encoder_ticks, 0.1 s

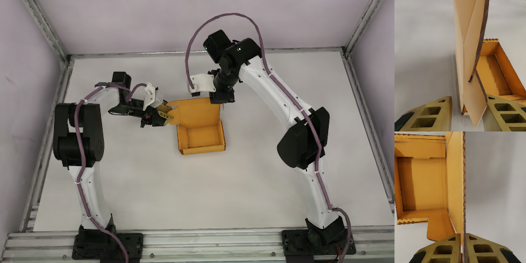R joints 33 130 136 -79 -8 -63, 401 -16 175, 15 27 -95, 98 9 18, 1. L joints -3 122 84 -46 68 80, 393 127 99, -2 -93 -37, -100 -1 8, 23. Camera -141 21 943, 49 2 -87, -1 -100 -3
2425,3527,3592,1144,1953,1330,1,2016,3436,3001,1526,2821,2953,23

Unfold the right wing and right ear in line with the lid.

2425,3527,3592,1144,1953,1330,0,2018,3438,3009,1512,2832,2957,18
